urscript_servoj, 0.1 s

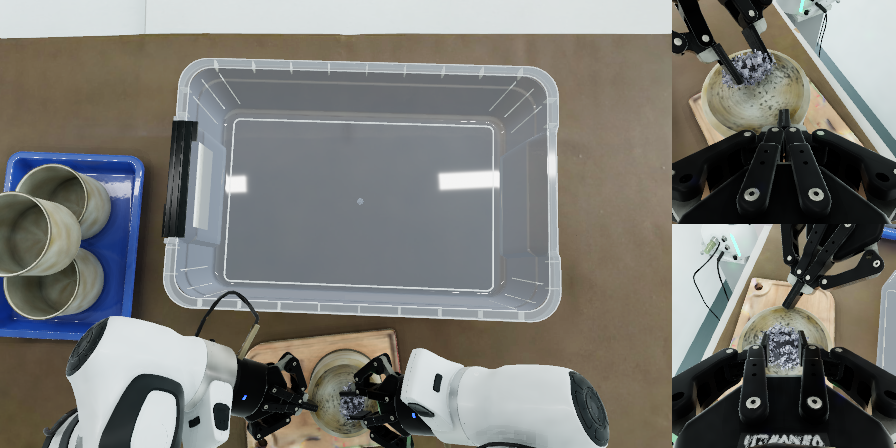R joints 57 -19 -17 -152 60 141 -109, 279 -22 131, -18 69 -70, 97 26 0, 32. L joints -14 -15 -23 -147 -64 116 124, 272 44 115, -35 -66 -66, -89 45 2, 0. Camera 467 -14 861, 11 2 -99, 0 -100 -2
servoj([0.9960, -0.3398, -0.2905, -2.6463, 1.0429, 2.4578, -1.8969]) # right
rq_move(163) # right
servoj([-0.2475, -0.2587, -0.3931, -2.5605, -1.1202, 2.0284, 2.1621]) # left
rq_move(255) # left

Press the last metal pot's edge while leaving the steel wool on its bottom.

servoj([0.9981, -0.3089, -0.2959, -2.6399, 1.0652, 2.4635, -1.9265]) # right
rq_move(255) # right
servoj([-0.2550, -0.2495, -0.3920, -2.5722, -1.1715, 2.0403, 2.2066]) # left
